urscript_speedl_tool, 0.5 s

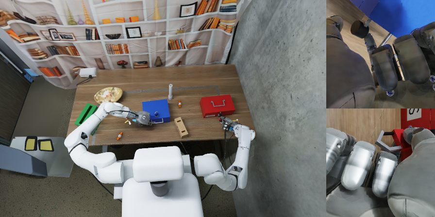R 434 1308 616, -75 38 55, -44 -90 2, 5, tips -49 -153 230, -49 -164 229, -27 -142 136, -6 -143 132, 16 -145 129. L -151 1265 551, -3 97 26, 99 0 13, 38, tips -50 146 227, -49 193 228, -21 153 127, 0 156 123, 20 157 118. Camera 1345, -1 88 47, 100 1 0

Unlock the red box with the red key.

speedl(in_tool([0.001, 0.000, 0.000, -0.09, 0.02, 0.08]), a=5) # right
rq_move(255) # right
set_thumb([0.000, 0.000, 0.000]) # right
set_index([0.000, 0.000, 0.000]) # right
set_middle([0.000, 0.000, 0.000]) # right
set_ring([0.000, 0.000, 0.000]) # right
set_little([0.000, 0.000, 0.000]) # right
speedl(in_tool([0.000, 0.000, 0.000, 0.00, 0.00, 0.00]), a=5) # left
rq_move(148) # left
set_thumb([0.000, 0.000, 0.000]) # left
set_index([0.000, 0.000, 0.000]) # left
set_middle([0.000, 0.000, 0.000]) # left
set_ring([0.000, 0.000, 0.000]) # left
set_little([0.000, 0.000, 0.000]) # left
